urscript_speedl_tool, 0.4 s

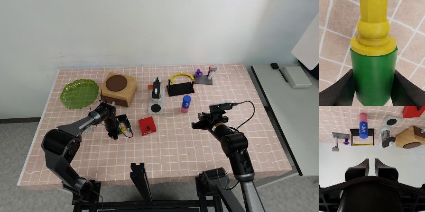R 181 641 380, -22 59 78, -97 -4 -24, 11. L -247 891 411, -8 100 -6, 44 -2 -90, 39. Camera 950, 0 83 55, 100 0 0

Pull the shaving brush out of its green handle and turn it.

speedl(in_tool([-0.099, 0.221, 0.133, -0.90, 0.36, 0.23]), a=5) # right
rq_move(123) # right
speedl(in_tool([0.163, 0.089, -0.218, -0.55, 1.07, -1.12]), a=5) # left
rq_move(188) # left
